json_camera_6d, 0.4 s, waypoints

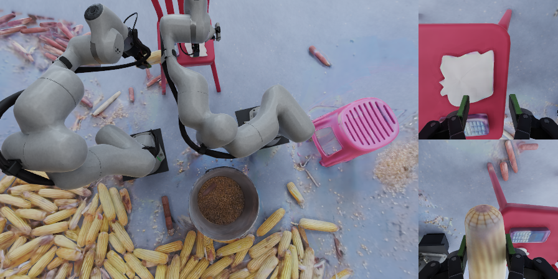R -281 -357 1082, 25 14 96, -23 -95 20, 52. L -71 -439 1165, -7 20 98, 11 97 -20, 61. Camera 1388, 0 -21 -98
{"right": {"position": [-0.281, -0.357, 1.082], "rotation": [-0.940, 0.272, 0.204, -0.232, -0.952, 0.202], "gripper": 0.052}, "left": {"position": [-0.071, -0.439, 1.165], "rotation": [0.991, -0.096, 0.091, 0.112, 0.974, -0.195], "gripper": 0.061}}

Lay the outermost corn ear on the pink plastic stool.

{"right": {"position": [-0.278, -0.357, 1.082], "rotation": [-0.940, 0.274, 0.204, -0.234, -0.952, 0.200], "gripper": 0.012}, "left": {"position": [-0.064, -0.423, 1.106], "rotation": [0.966, -0.141, 0.217, 0.188, 0.959, -0.211], "gripper": 0.091}}
